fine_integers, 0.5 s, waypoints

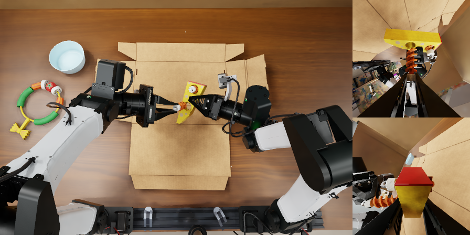R 338 -28 108, 40 89 -21, 38 -37 -85, 32. L 290 36 173, 9 -89 -44, 87 -15 48, 17. Camera 65 30 788, 30 0 -95, -1 -100 0
33828,-2760,10753,-18289,-922,-6665,3197,28979,3610,17273,17657,10894,-5706,1717

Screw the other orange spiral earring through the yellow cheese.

33814,-2763,10741,-18291,-919,-6661,1991,28651,3474,17359,17642,10808,-5993,292
